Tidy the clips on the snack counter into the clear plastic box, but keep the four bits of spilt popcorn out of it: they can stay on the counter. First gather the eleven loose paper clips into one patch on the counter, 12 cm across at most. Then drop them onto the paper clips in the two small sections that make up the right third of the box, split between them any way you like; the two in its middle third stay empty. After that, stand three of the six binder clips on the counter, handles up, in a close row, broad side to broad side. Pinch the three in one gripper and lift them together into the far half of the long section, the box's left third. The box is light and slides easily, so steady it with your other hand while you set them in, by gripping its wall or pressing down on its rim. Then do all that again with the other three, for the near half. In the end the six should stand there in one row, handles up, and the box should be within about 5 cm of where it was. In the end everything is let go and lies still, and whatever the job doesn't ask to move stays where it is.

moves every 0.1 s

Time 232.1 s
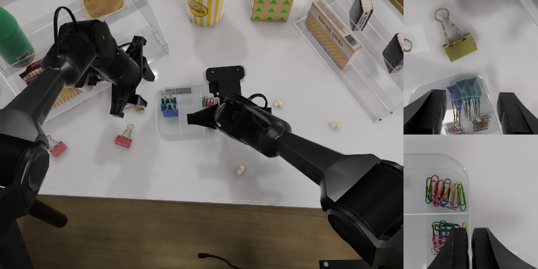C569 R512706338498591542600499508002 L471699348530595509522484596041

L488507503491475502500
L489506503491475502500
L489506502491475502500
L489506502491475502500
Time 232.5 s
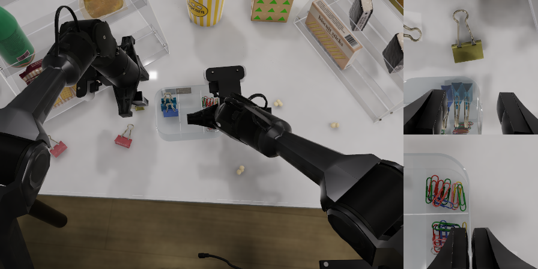C569 R512706338498591542600499508002 L470700349527596509499491600041

L489506502491475502500
L490506502494482502500
L491505501496490503500
L492505501498496503500
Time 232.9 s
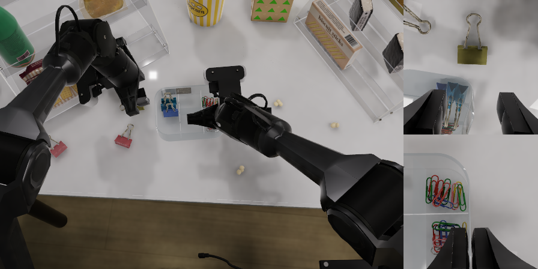C569 R512706338498591542600499508002 L469700349525596509478497597041

L492505501498498503500
L492508501498499502500
L492511501
L494512500
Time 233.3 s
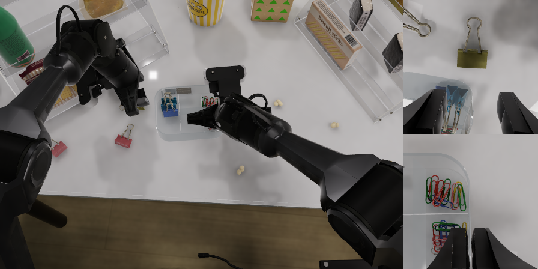C569 R512706338498591542600499508002 L469701349524597508477498597041

L494513501
L495511500
L495509501
L495506501
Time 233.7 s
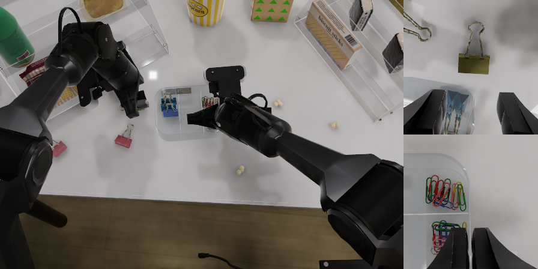C569 R512706338498591542600499508002 L468703348524597507477499597041

L495505501
L495505501
L495505501
L496505501
L497504500
L498502500
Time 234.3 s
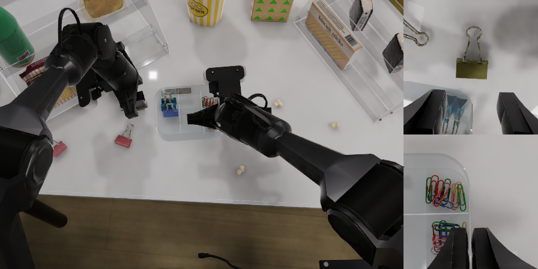C569 R512706338498591542600499508002 L467704349524597507477499597041

hold
hold
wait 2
L496507499
L492515498
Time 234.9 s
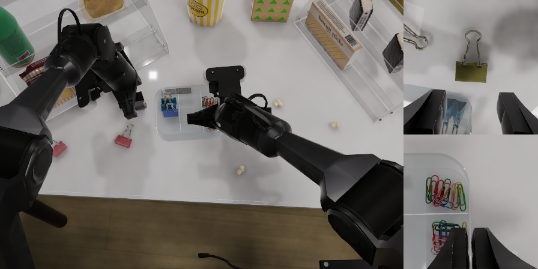C569 R512706338498591542600499508002 L466705349523597507477499597041

L492521498
L494523498
L498519499
L501514500
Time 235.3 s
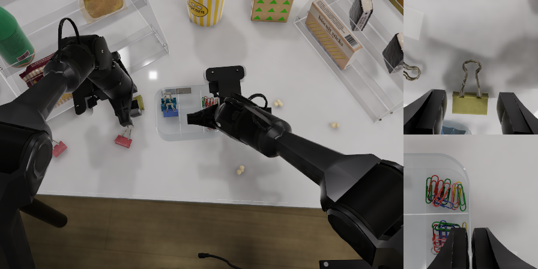C569 R512706338498591542600499508002 L463712348522597507478498598041

L502507500500499499495
L503503500500499499495
L503501500500499499495
L503500499500499499495
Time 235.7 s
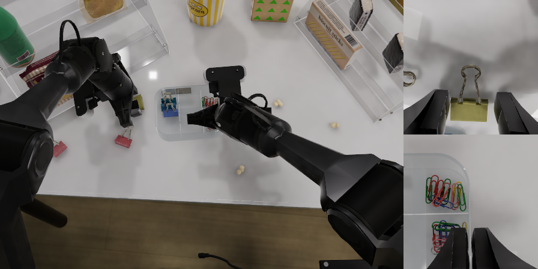C569 R512706338498591542600499508002 L463713348522597507478498597036

L503500499499499499495
L503500499499499499495
L502500499499499499495
L502500499499499499495
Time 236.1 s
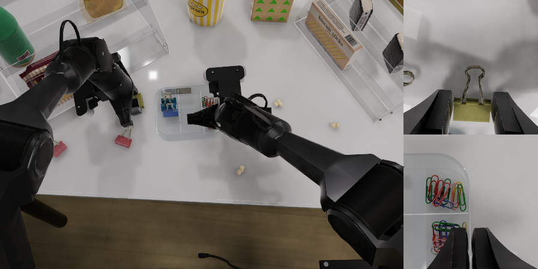C569 R512706338498591542600499508002 L464713348522597508477497597031

L501500499500499499495
L501500499500499500495
L500489499500500500508
L500478499
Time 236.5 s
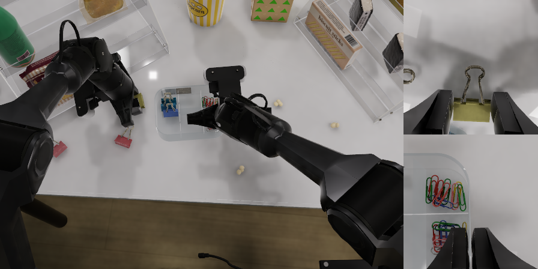C569 R512706338498591542600499508002 L464713348523597507476498597030

L500479499
L500482501
L498489501
L498492501
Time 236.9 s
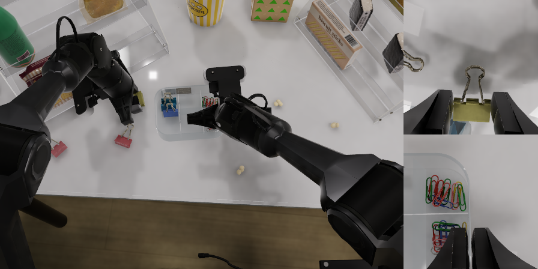C569 R512706338498591542600499508002 L464710348523597507476499597030

L498493502
L498493502
L499494502
L499496501
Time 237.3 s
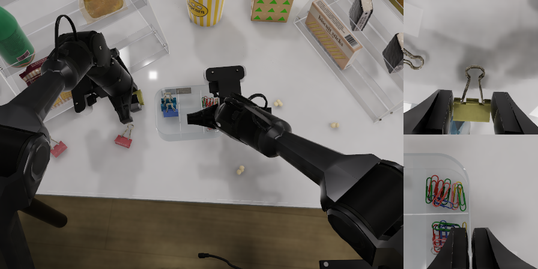C569 R512706338498591542600499508002 L464709348523597507476498597030

L499498500
hold
hold
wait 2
L497495499502500499500
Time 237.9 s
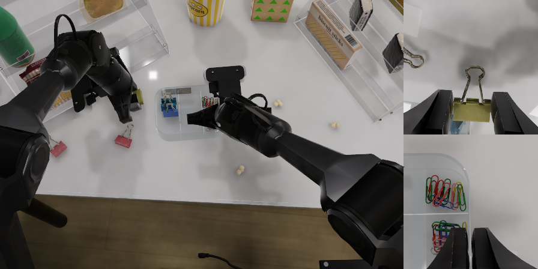C569 R512706338498591542600499508002 L464708348523597508477498597031

L494490498505500498500
L492492497512503496500
L491496499519506495500
L491500501523507496500
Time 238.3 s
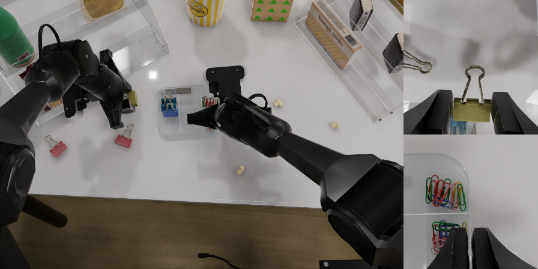C569 R512706338498591542600499508002 L461705346527595517481488597031

L490500503525507499500
L488500503526506503500
L486500504526505506500
L483500504525504510500
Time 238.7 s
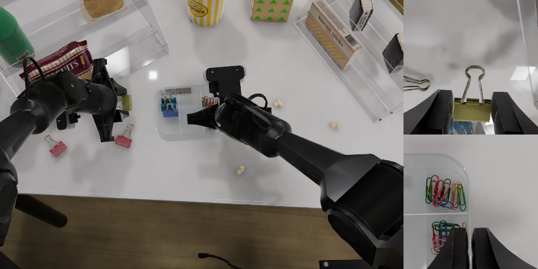C569 R512706338498591542600499508002 L459705344529589535490466594031

L481500504524503513500
L480500504522503516500
L480500504521503518500
L481500503519503521500
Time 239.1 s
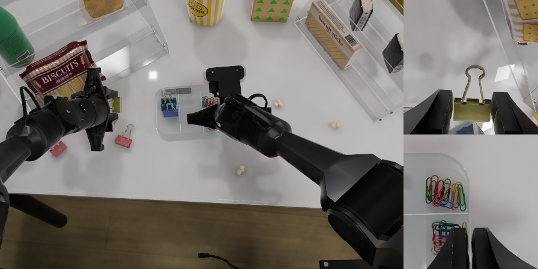C569 R512706338498591542600499508002 L453705343520581555502443582031

L481500502517503523500
L481500502515503524500
L481499503514503526500
L480499503512503527500
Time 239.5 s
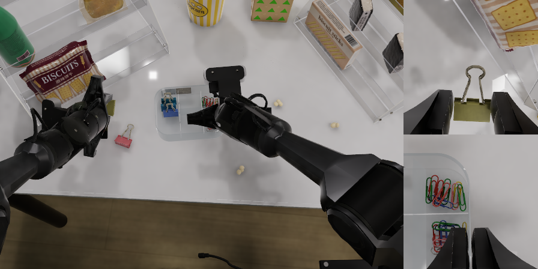C569 R512706338498591542600499508002 L449705342507575566519434573031

L479499502511503529500
L479498501509503530500
L479498500508503530500
L479498500506503531500
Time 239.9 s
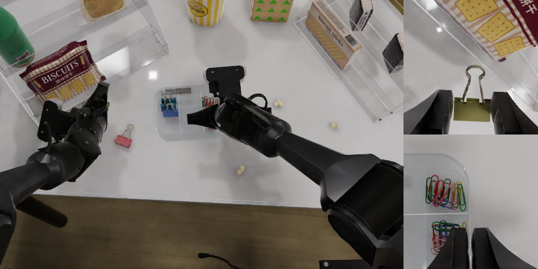C569 R512706338498591542600499508002 L446704341494569572540435565031

L479499500505502532500
L480501500503502533500
L479501499502502533500
L480500498501502534500
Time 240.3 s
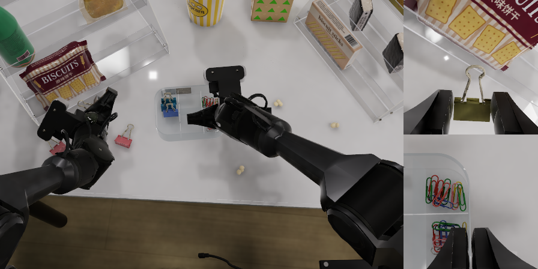C569 R512706338498591542600499508002 L442704341479563575558446561031

L481499498500501534500
L482498499500501535500
L482497500499500535500
L484494502499500535500
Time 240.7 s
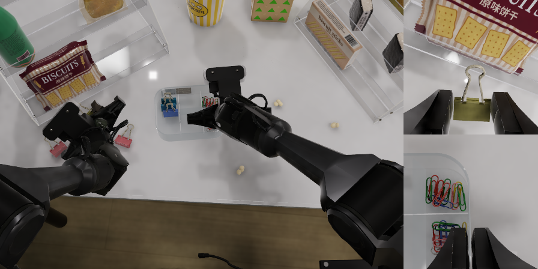C569 R512706338498591542600499508002 L440705339465557574572467560031

L485493502499500534500
L486492502498499535500
L486492502498498535500
L488491502500499527500
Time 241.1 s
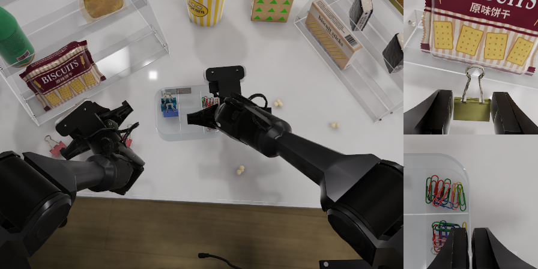C569 R512706338498591542600499508002 L438705339451550572579489561031

L489490502502499520500
L490489502503499514500
L491489502503499512500
L491489502503499512500
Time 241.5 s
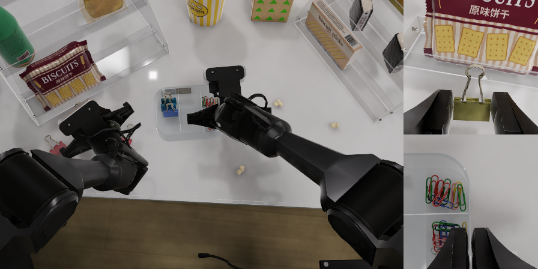C569 R512706338498591542600499508002 L438705339449548571579494561031

L492489502504500511500
L491495504504500510500
L491500505504500508500
L492503506503499505500
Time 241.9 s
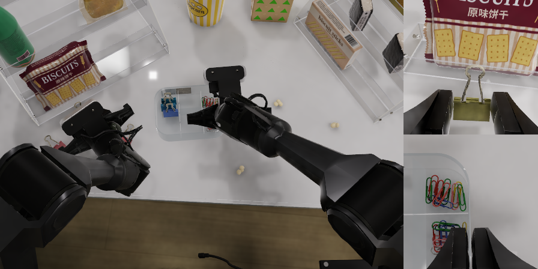C569 R512706338498591542600499508002 L437706340447544572580499560031

L491502506503499503500
L492499505503498503500
L491499505504498502500
L492500505504498502500
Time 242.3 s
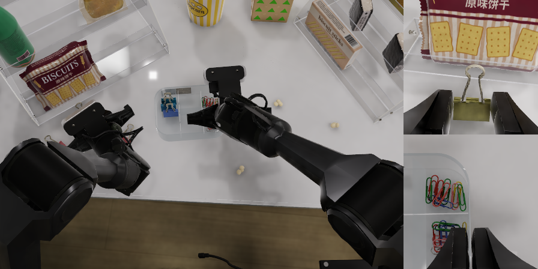C569 R512706338498591542600499508002 L436709341447544572580500559031

L491501505504498502500
L492500505503498502500
L492499503503498502500
L493499501502499502500
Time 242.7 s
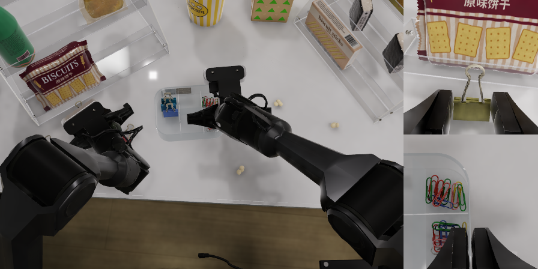C569 R512706338498591542600499508002 L436709342446542573580499560031

L493499500
L493498500
L493499499
L493499499
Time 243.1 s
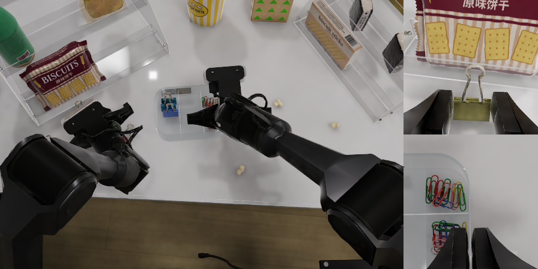C569 R512706338498591542600499508002 L436709342447542574580498559031

L493499499
L494499498
L496499498
L498499499
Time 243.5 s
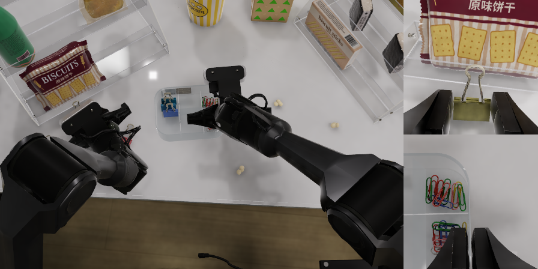C569 R512706338498591542600499508002 L434709342446541573580499560031

hold
hold
hold
L500499500500499500514
L500499500500499500512
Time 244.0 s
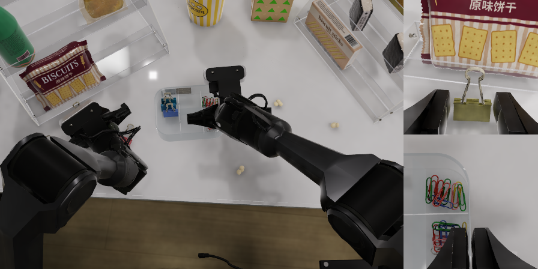C569 R512706338498591542600499508002 L434709342445541573580499560038

L500499500500500500507
hold
hold
hold
L503491497502501499500
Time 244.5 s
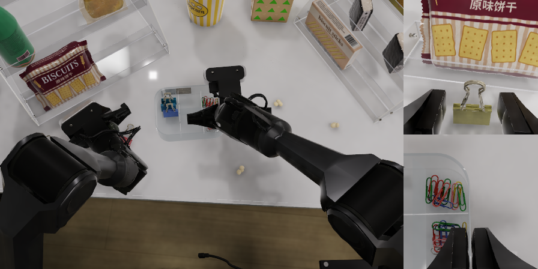C569 R512706338498591542600499508002 L434709342445541573580499560042

L507484493503503498500
L510474488505506495500
L514468485506509492500
L513473488505510486500
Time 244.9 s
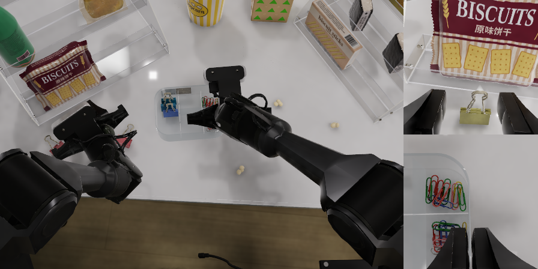C569 R512706338498591542600499508002 L435701338450540577582492557042

L513482493504512481500
L513488496502512478500
L512490496502512477500
L508493495500511477500
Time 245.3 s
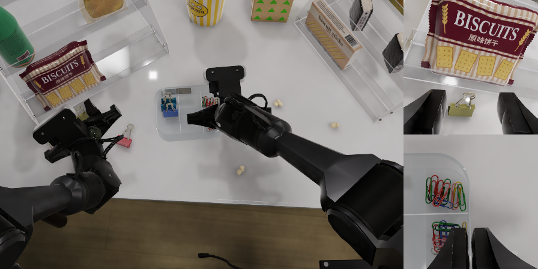C569 R512706338498591542600499508002 L437695336468546583583471548042

L505496493499510477500
L501503490495508477500
L498509487492507477500
L495514485488505478500
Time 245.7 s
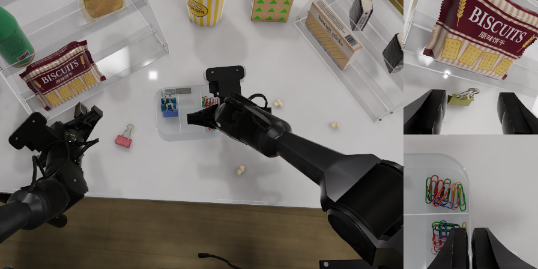C569 R512706338498591542600499508002 L434695332484555582575452546042

L495516484485504479500
L494517483482502481500
L494518482480501483500
L499513488485502488500
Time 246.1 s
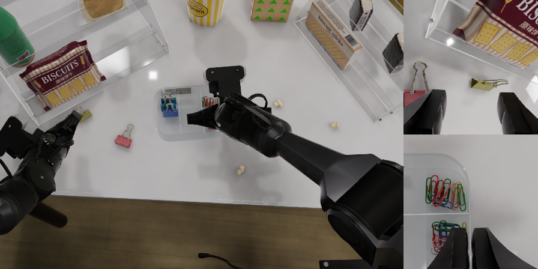C569 R512706338498591542600499508002 L429699327495570571564448556042

L500510490484502490500
L499509491483502491500
L499508492484501493500
L500509491481501495500
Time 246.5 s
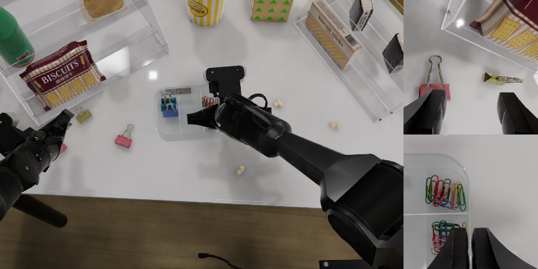C569 R512706338498591542600499508002 L428701325501579562561451562042

L498510490479501497500
L498511490480501497500
L498511489478502500500
L498511489475502501500
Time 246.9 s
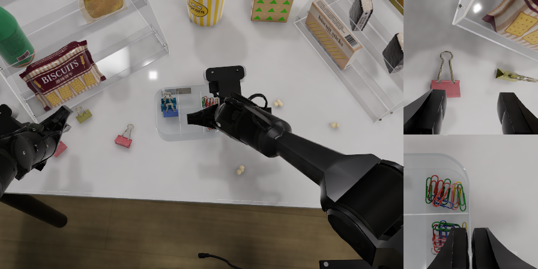C569 R512706338498591542600499508002 L426702324501588548563462568042

L497511488473502505500
L497510487472503507500
L499510486472503510500
L499509485472503512500
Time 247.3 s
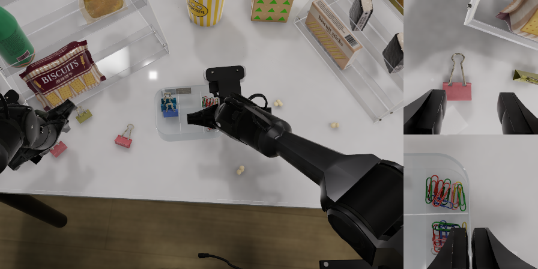C569 R512706338498591542600499508002 L425703324494596528568484571042

L499507485479502509500
L498505485485500505500
L499503485489499502500
L499503485490499502500
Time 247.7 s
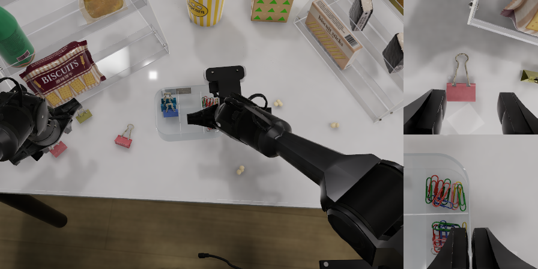C569 R512706338498591542600499508002 L425704324490597521570493571042

L499503485491499502500
L500503485491499501500
L500503487492499501500
L499502489493499501500
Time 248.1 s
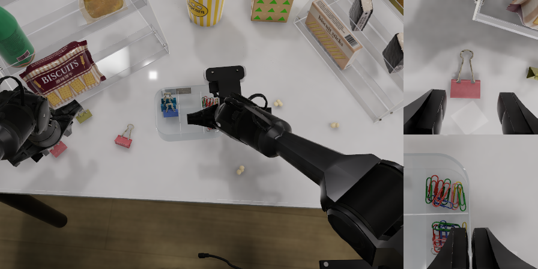C569 R512706338498591542600499508002 L425704323489598517570496571042

L499501492495499501500
L499501494
L500501497
hold
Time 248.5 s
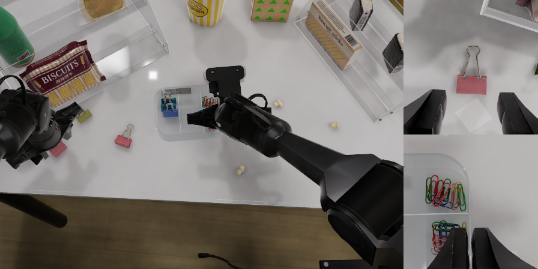C569 R512706338498591542600499508002 L425705321488598513569499572042

hold
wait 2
L497507502
L495515504
L494519505
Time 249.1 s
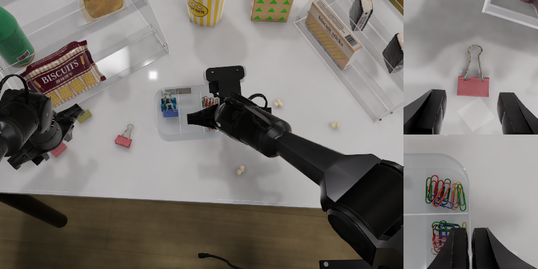C569 R512706338498591542600499508002 L424707321487599511570501572042

L494521505
L495518503
L496515502
L497509502502499499495
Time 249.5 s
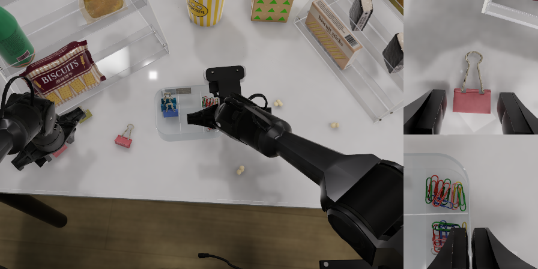C569 R512706338498591542600499508002 L424713322487599511570501571041

L498504501502499499495
L498502501502499499495
L498501500501499499495
L498501500501499499495
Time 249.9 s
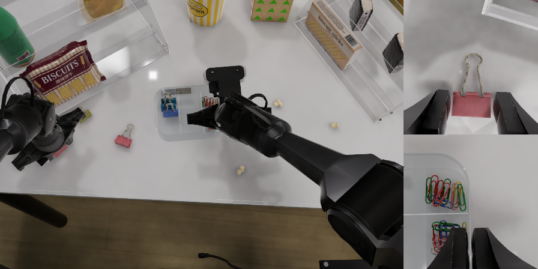C569 R512706338498591542600499508002 L423713322487598512570500571034

L498501500501500499495
L499501500501500499495
L501500500501500500495
L501500500500500500495
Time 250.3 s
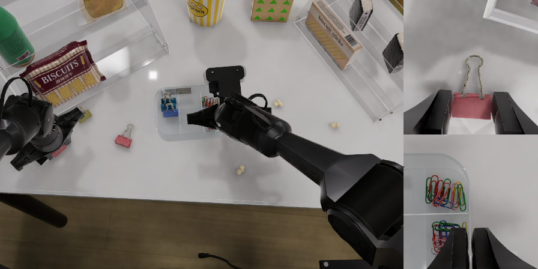C569 R512706338498591542600499508002 L423713322487598513570500571031

L501500500500500500495
L500490499500499500508
L501479499
L500480499
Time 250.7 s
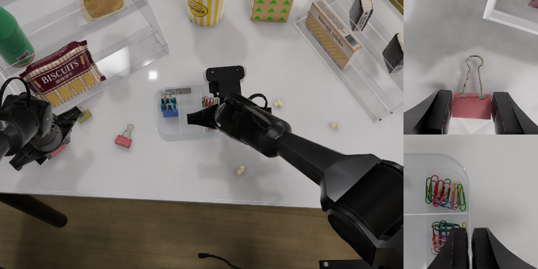C569 R512706338498591542600499508002 L423711322488598513570499572031

L500485500
L500492502
L500494502
L500494503
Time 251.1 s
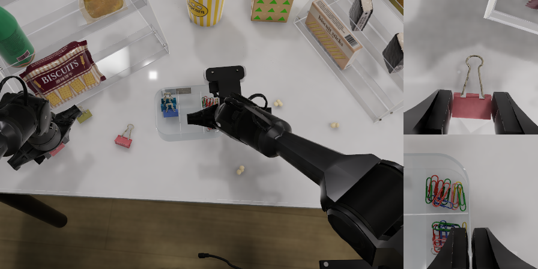C569 R512706338498591542600499508002 L423710322488598513569499572031

L500494502
L500495502
L500497501
hold
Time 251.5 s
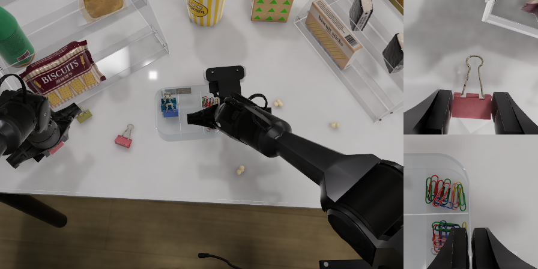C569 R512706338498591542600499508002 L423708322487598513569499572031

hold
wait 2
L507499496500501500500
L514497492
L525499485500503500500
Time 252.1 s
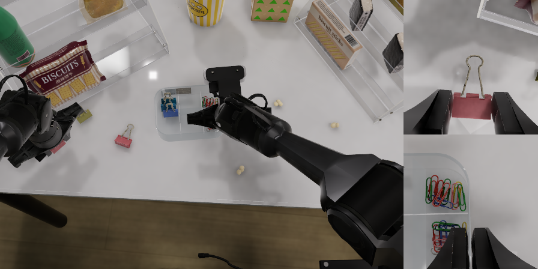C569 R512706338498591542600499508002 L424707322488598514570499571031

L533503477499504500500
L528505479498503500500
L527507479498503500500
L526508480
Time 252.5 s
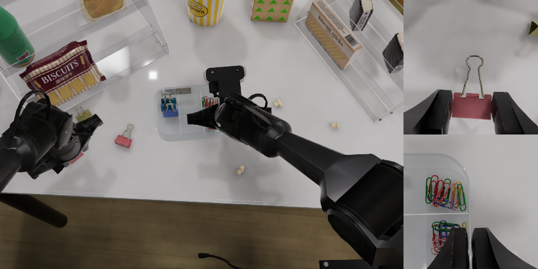C569 R512706338498591542600499508002 L434707317490598514573498569031

L526508480499503501500
L520507484
L515508487
L512509489499502502500
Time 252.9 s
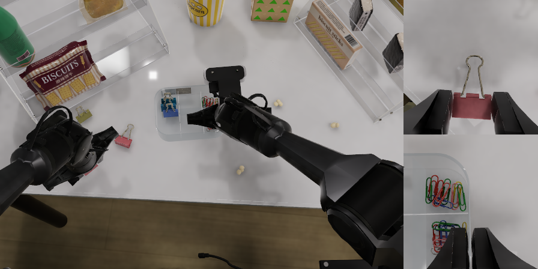C569 R512706338498591542600499508002 L442708310490599514574498567031

L510509490499503502500
L509509492500503501500
L507509493
L506510494
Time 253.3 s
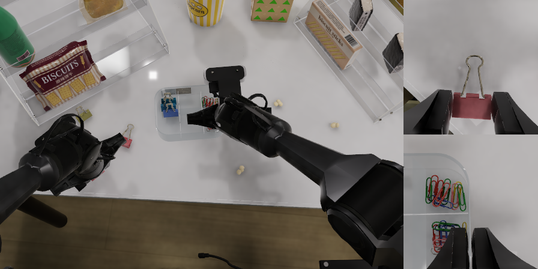C569 R512706338498591542600499508002 L445709308490599514575499566031

L504511495499502501500
L503512495
L502512495499502502500
L501511496
